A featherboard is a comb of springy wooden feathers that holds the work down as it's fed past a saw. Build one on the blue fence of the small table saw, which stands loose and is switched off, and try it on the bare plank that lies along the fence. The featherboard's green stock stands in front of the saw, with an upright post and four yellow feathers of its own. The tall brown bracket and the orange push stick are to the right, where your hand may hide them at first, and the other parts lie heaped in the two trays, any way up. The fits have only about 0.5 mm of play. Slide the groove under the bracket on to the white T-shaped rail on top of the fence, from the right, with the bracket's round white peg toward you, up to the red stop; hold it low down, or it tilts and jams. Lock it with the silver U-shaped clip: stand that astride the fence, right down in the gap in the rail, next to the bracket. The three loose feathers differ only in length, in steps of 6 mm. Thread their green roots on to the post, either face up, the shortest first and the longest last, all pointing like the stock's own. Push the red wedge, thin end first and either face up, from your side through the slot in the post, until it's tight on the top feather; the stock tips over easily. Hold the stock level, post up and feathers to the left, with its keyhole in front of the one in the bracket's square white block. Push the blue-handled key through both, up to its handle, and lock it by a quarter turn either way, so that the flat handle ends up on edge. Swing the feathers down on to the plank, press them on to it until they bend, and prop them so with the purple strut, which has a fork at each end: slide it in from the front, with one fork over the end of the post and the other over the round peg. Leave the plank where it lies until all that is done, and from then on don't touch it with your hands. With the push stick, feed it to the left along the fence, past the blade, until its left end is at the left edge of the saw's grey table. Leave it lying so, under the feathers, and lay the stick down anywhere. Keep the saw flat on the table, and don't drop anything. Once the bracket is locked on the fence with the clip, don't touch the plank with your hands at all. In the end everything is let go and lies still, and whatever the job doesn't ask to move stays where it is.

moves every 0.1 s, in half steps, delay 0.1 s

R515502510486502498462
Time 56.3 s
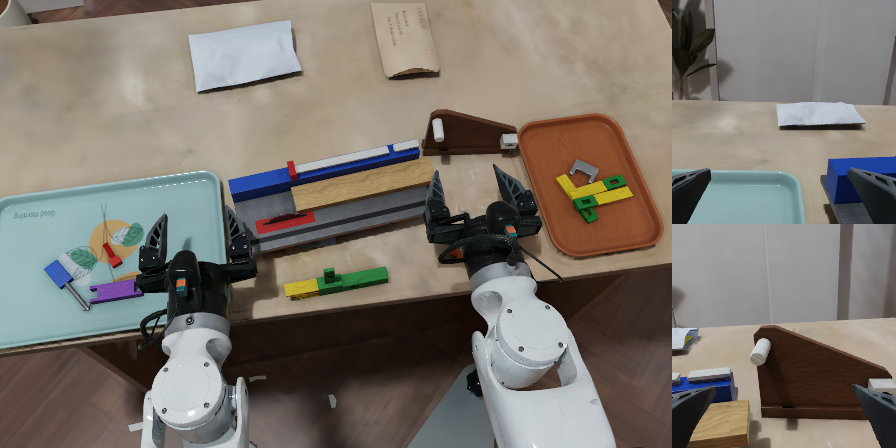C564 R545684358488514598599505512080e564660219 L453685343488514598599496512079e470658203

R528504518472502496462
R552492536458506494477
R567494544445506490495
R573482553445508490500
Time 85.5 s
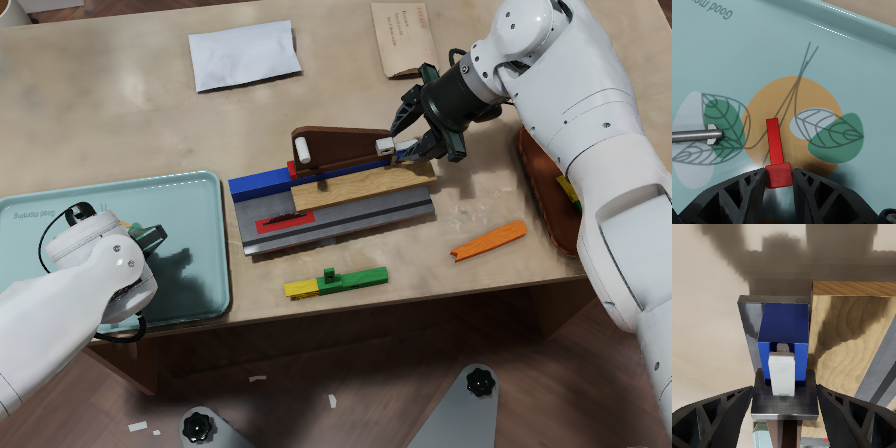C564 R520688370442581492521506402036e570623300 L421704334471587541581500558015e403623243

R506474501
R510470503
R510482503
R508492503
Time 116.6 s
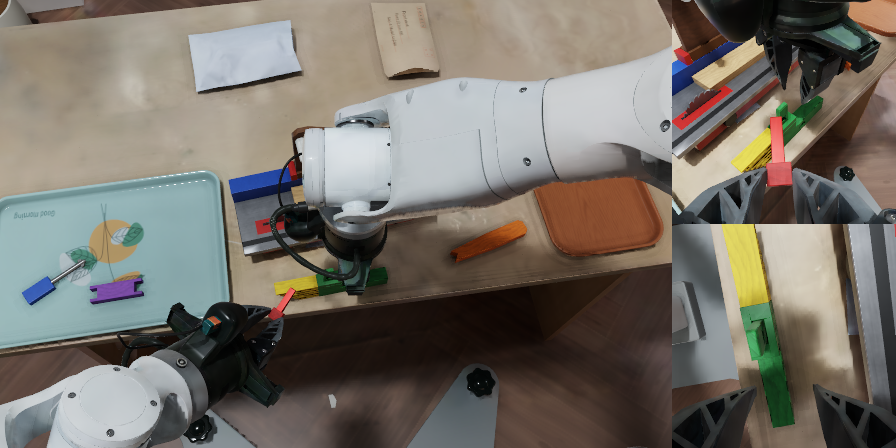C564 R509693329501600503505497600033e569584308 L481676304548565559578499438015e393601222

R574500545506574503500
R569502542506574503500
R570500544505574505500e540492489
R574500549508574503500e530478490
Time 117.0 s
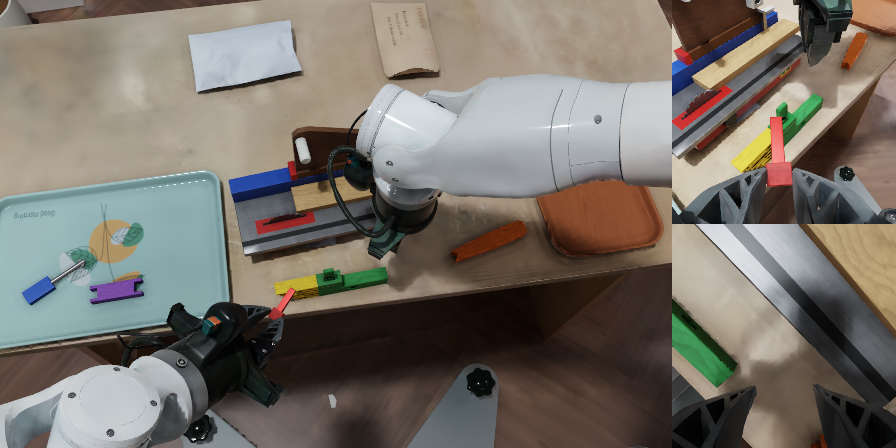C564 R524693338501600506557494582033e583589305 L481676304548565559578499438015e393601222

R583498554508574499500
R580500550508574501500
R580500550508574501500
R580500550506574501500
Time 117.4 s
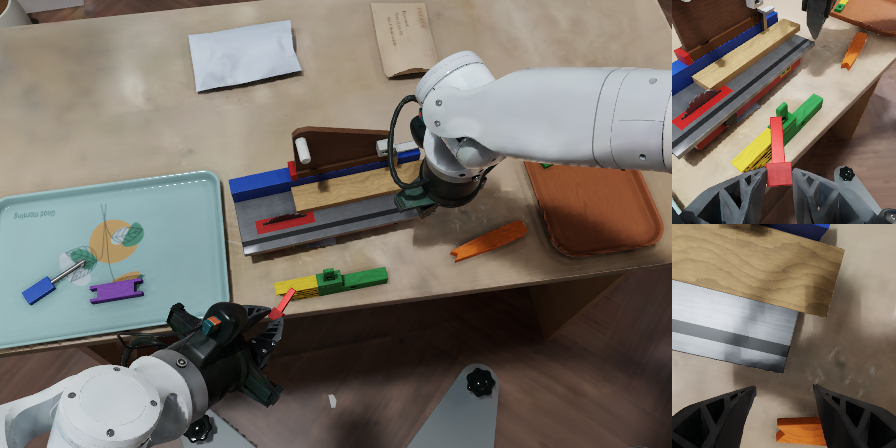C564 R539693348504599510592492540033e588586303 L481676304548565559578499438015e393601222

R580500550506574501500
R580502548508574501500
R578502545508576501500
R576502545506576503500e528544486
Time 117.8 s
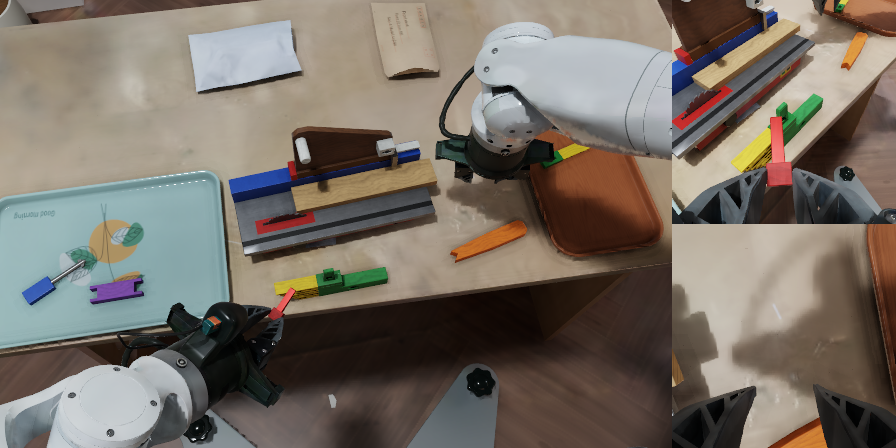C564 R557692359510599512597493478033e593590301 L481676304548565559578499438014e393601222

R576502545506574503500e526556486
R571504542505576507500
R570502544507576505500
R576500547508576503500
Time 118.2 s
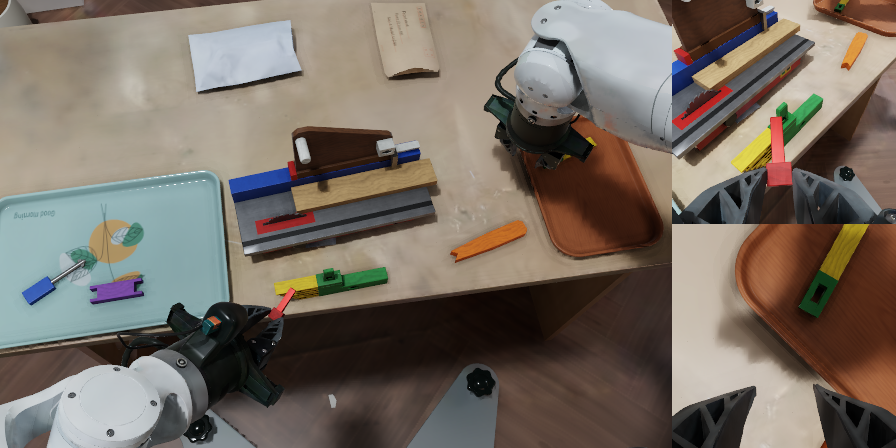C564 R570693368513599510576496435033e596596300 L481676304548565559578499438014e393601222

R559502537504560503500e490546499
R546502529504548501500e488548498
R514506512501526506500
R502502502499506504500
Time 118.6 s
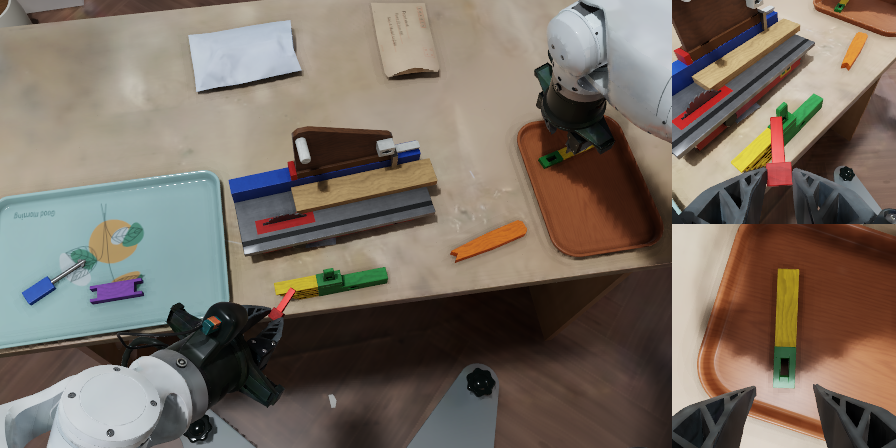C564 R582693375516598508544500410033e594603300 L481676304548565559578499438014e393601222

hold
hold
hold
hold
hold
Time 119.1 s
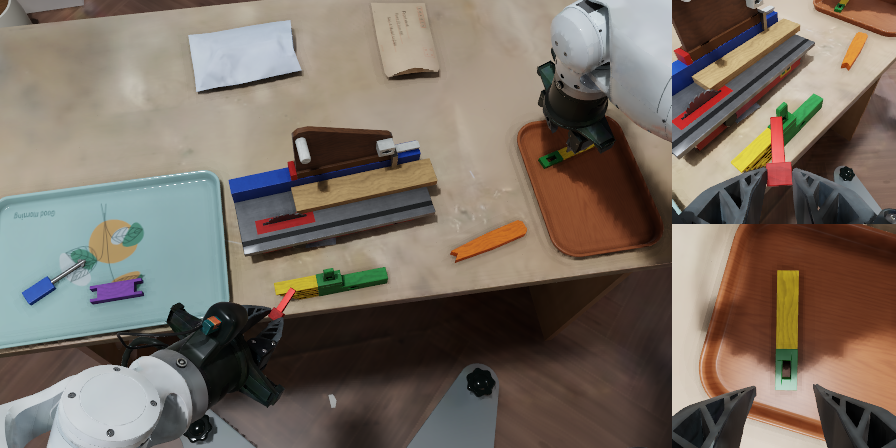C564 R582693375515599508543500410033e593604300 L481676304548565559578499438014e393601222

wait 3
R506526501
R510552503500502498500
R510556501
R508546501e476544499
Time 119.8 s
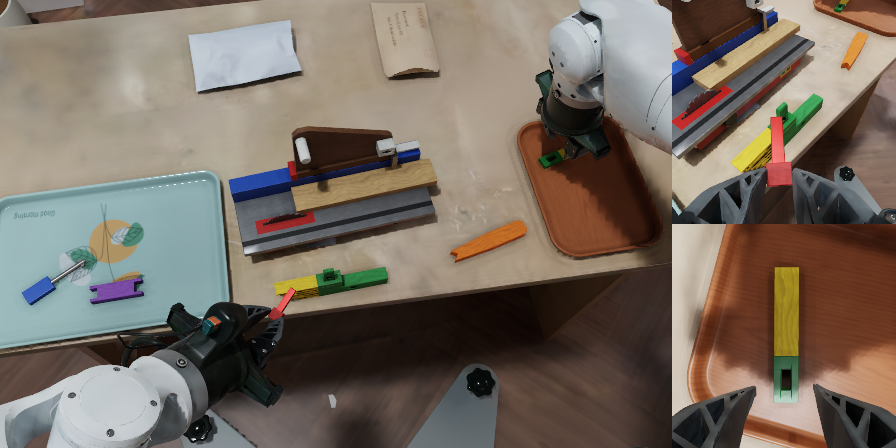C564 R583699376515599508542500409033e591607300 L481676304548565559578499438014e393601222

R508534503e480542495
R494530499
R496514501
R500504502
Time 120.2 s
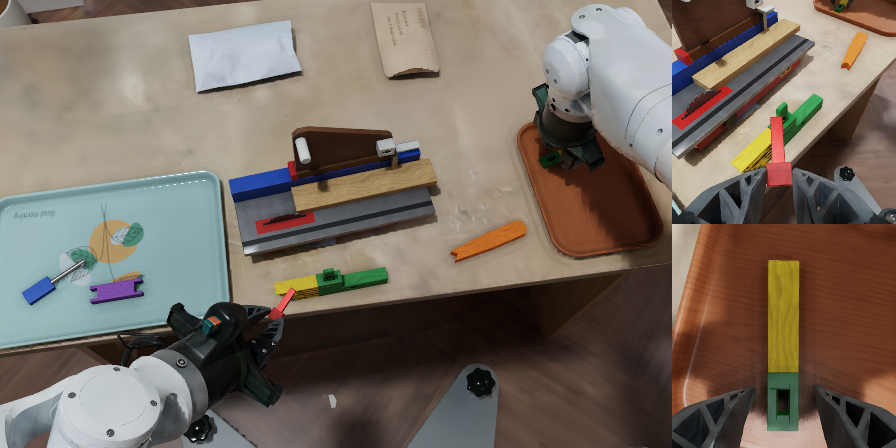C564 R584705376516598507542500409033e587613300 L481676304548565559578499438014e393601222

R498500502500500500466
R498500502500500500466
R498500502500500500481
R498500502500500500484
